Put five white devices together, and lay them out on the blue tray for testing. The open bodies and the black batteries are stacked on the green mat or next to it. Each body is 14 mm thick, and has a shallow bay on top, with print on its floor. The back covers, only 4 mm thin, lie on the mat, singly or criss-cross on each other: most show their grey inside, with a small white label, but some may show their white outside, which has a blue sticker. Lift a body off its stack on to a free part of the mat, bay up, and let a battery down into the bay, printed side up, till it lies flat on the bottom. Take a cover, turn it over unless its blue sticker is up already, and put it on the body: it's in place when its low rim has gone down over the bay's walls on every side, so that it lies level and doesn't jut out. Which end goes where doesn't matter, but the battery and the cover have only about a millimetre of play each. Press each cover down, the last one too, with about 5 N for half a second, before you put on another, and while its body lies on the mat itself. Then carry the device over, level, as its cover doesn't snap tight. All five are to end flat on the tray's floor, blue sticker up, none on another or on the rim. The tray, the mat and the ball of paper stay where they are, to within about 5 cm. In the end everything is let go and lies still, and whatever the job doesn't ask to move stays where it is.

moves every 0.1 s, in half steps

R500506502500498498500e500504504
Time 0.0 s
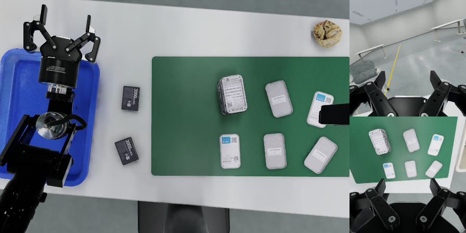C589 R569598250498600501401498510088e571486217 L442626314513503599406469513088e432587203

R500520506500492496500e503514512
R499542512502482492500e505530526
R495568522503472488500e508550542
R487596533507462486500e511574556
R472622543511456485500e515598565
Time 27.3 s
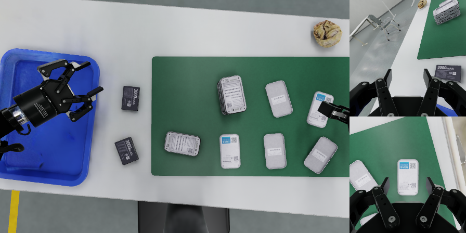C589 R606658258509593535405498531075e613561191 L452641277572547551479444580065e406576195

L518534411488560539500e469454529
L516536413488560539500e474454535
L516536413488560539500
L514536413486560539500
L514536411486558539500
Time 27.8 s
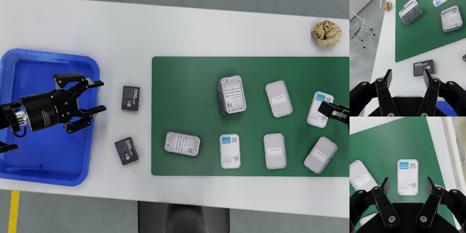C589 R606658258509593535405498531075e613561191 L455645266574561530509448585065e403571199

L512536413486558539500e490456546
L512536413486558539500e494456548
L510536413488558539500
L510536413488558539500
L510536415488558539500
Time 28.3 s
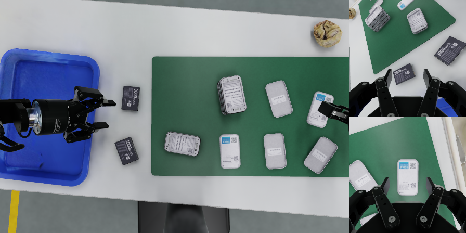C589 R606658258509593535405498531075e613561191 L458650253565576503544459580065e402565205

L510536415488558539500e519466559
L512536417488560539500e525468565
L514536415488560539500
L512538417488560539500
L512538417488560539500
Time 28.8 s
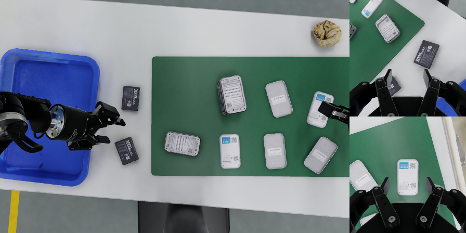C589 R606658258509593535405498531075e613561191 L460655242551585484568472567065e405562212

L512538421488558537500
L511536427488554535500
L507532438489546531500
L504528448491538526500
L502526458495532522500
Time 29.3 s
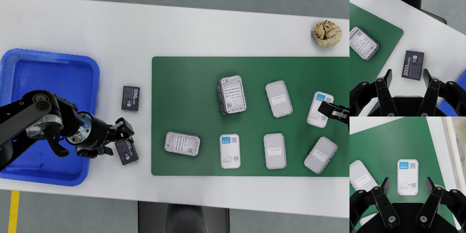C589 R606658258509593535405498531075e613561191 L462660231529590467587489548065e414560222

L500522466495526518500
L501520472497522516500e552484542
L501518478497520514500e552484540
L501518482499516512500
L501516484498516510500
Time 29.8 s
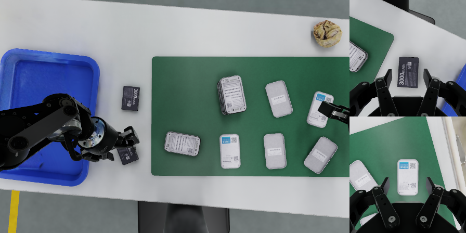C589 R606658258509593535405498531075e613561191 L462663227519591462592497538065e420558227

L501514488498512508500
L502510492498510506500e537488524
L502506496500506504500e531486521
L502504500
hold
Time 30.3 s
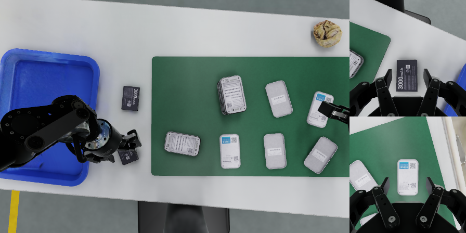C589 R606658258509593535405498531075e613561191 L462664225515591461594500534065e424557230

hold
hold
hold
hold
hold
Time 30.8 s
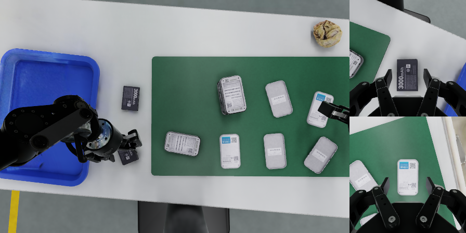C589 R606658258509593535405498531075e613561191 L462665226514591461594500533065e426556231

hold
hold
hold
L500518498
L498536496
L496538496
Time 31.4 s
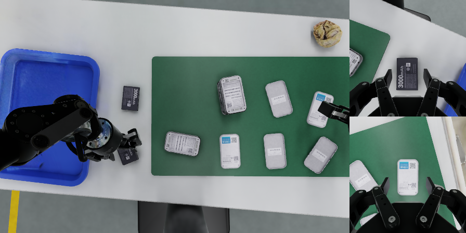C589 R606658258509593535405498531075e613561191 L462666226514591462594500534065e426557231

L502534494e534518504
L502524496e530510507
L500518494
L500510498
L500506500
